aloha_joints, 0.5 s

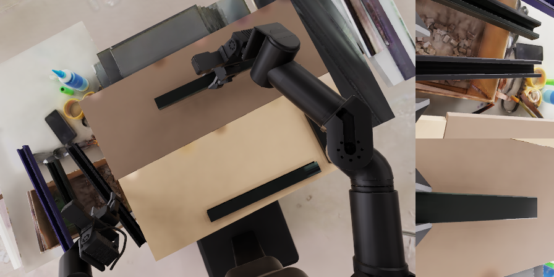R joints -89 -18 109 -43 -48 9 67, 610 -90 88, -3 49 -87, 100 7 0, 37. L joints 17 43 21 -126 114 62 77, 356 384 36, 48 15 -87, 31 -95 0, 73. Camera 396 -24 919, 5 1 -100, -35 -94 -3
[0.302, 0.758, 0.367, -2.193, 1.985, 1.086, 1.339, 0.69, -1.554, -0.310, 1.909, -0.744, -0.834, 0.150, 1.170, 0.35]

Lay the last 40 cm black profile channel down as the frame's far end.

[0.302, 0.758, 0.367, -2.193, 1.985, 1.086, 1.339, 0.69, -1.514, -0.281, 1.906, -0.674, -0.828, 0.101, 1.176, 0.00]
